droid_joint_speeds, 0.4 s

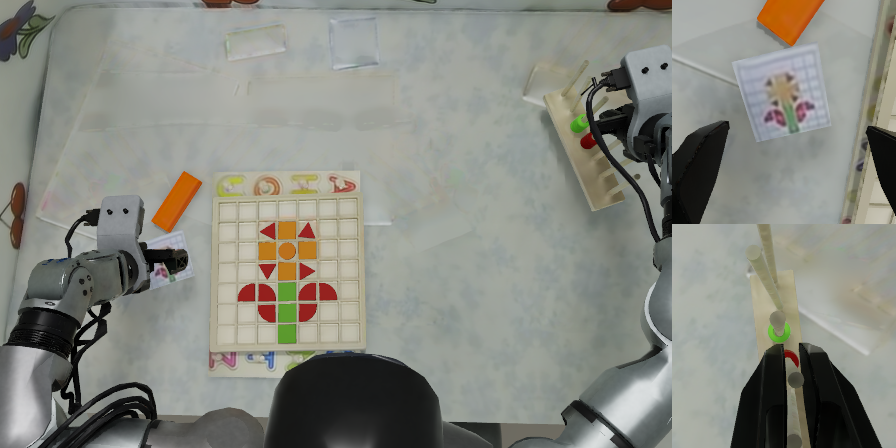R joints -95 -60 85 53 81 47 35, 403 -267 134, 50 18 -85, 23 -97 -7, 7. L joints -62 104 -69 0 -112 51 7, 217 322 67, 24 -1 -97, 7 -100 3, 80. Camera 132 -13 876, 17 10 -98, 4 -99 -10

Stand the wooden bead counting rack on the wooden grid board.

[0.00, -0.16, -0.09, -0.58, 0.12, 0.03, -0.30, 1.00, 0.00, 0.00, 0.00, 0.00, 0.00, 0.00, 0.00, 0.02]
